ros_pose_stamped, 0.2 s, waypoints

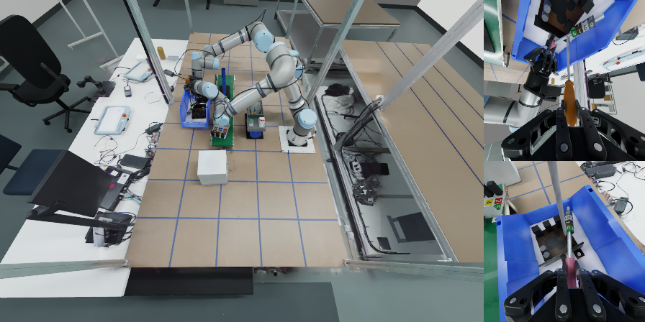R 777 70 89, 10 45 -89, 94 -34 -7, 20. L 786 147 291, 60 -70 -40, 76 65 1, 24. Camera 461 1142 1032, -4 -49 -87, -100 0 5
right_pose: {position: {x: 0.7774, y: 0.0696, z: 0.0888}, orientation: {x: -0.801, y: -0.550, z: -0.172, w: 0.161}}
right_gripper: {position: 0.0204}
left_pose: {position: {x: 0.7865, y: 0.1473, z: 0.2910}, orientation: {x: 0.353, y: 0.759, z: -0.226, w: 0.499}}
left_gripper: {position: 0.0243}

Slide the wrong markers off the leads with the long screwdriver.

right_pose: {position: {x: 0.7775, y: 0.0696, z: 0.0889}, orientation: {x: -0.801, y: -0.550, z: -0.172, w: 0.161}}
right_gripper: {position: 0.0003}
left_pose: {position: {x: 0.7857, y: 0.1473, z: 0.2848}, orientation: {x: 0.352, y: 0.759, z: -0.226, w: 0.498}}
left_gripper: {position: 0.0000}
